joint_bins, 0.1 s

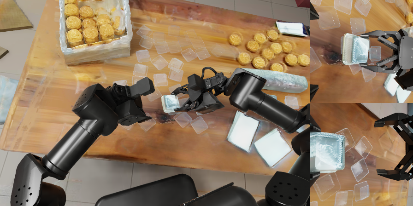R joints -40 -69 51 -111 -42 31 49, 446 -202 115, 17 69 -70, 97 -24 0, 62. L joints -66 24 -71 -91 33 42 -55, 463 -85 135, -12 -70 -71, -99 17 1, 98. Camera 204 145 990, 28 -28 -92, -39 -91 16

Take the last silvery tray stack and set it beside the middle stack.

133 120 126 128 120 124 119 51 127 134 129 126 129 126 124 239
